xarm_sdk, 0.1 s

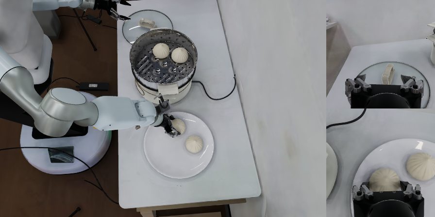R 614 -304 22, 50 12 -86, 23 -97 0, 74. L 430 338 113, 91 -2 -41, -7 -99 -11, 90. Camera 511 -785 1190, 4 45 -89, 100 -9 0
right.set_servo_cartesian([614.5, -304.2, 22.4, 179.9, -30.8, 13.4])
right.set_gripper_position(704)
left.set_servo_cartesian([430.5, 338.3, 112.8, -164.9, -65.2, -17.8])
left.set_gripper_position(850)

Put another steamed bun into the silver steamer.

right.set_servo_cartesian([614.1, -303.9, 29.2, 179.9, -30.8, 13.3])
right.set_gripper_position(674)
